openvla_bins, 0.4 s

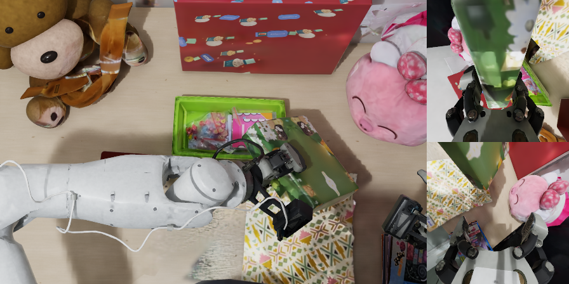R 362 108 977, -39 -38 84, 45 -87 -19, 120. L 139 49 991, 66 -11 74, -55 60 59, 61. Camera 1230, 0 -25 -97

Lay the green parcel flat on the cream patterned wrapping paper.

128 128 128 128 128 128 255 140 166 147 143 157 171 105
